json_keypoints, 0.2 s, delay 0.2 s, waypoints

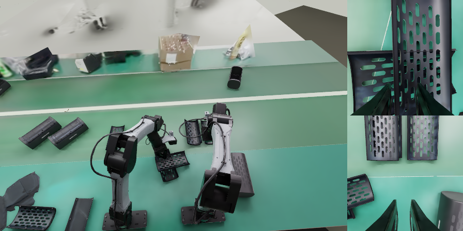R 306 -249 192, 32 0 -95, -1 -100 0, 18. L 293 -10 59, -31 -30 -90, -87 -29 39, 31. Camera -119 -62 896, 64 -2 -77, -6 -100 -3
{"right": {"points": [267.2, -249.7, 305.1, 306.1, -230.4, 191.7, 305.9, -268.3, 191.5]}, "left": {"points": [329.9, 26.4, 167.3, 270.9, -17.0, 68.9, 315.2, -2.1, 48.9]}}

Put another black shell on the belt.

{"right": {"points": [267.4, -248.7, 305.0, 306.9, -230.8, 191.6, 306.7, -268.3, 191.8]}, "left": {"points": [329.3, 19.7, 154.3, 275.9, -27.6, 54.4, 321.6, -11.5, 35.8]}}
